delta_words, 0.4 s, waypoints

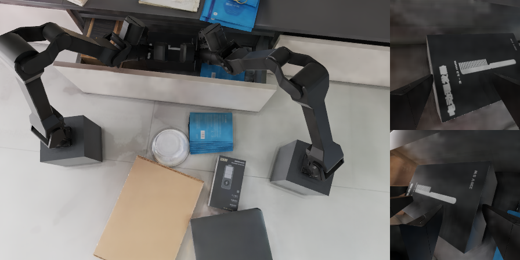R -2 832 496, -57 65 50, 81 52 27, 51. L -143 825 504, 41 75 53, 91 -28 -30, 78. Camera 970, 1 97 23, 100 -1 0

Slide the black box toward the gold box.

R up 1 away 2 cw 1 close 1 L left 10 up 78 near 46 tipnear 1 tipleft 1 close 1
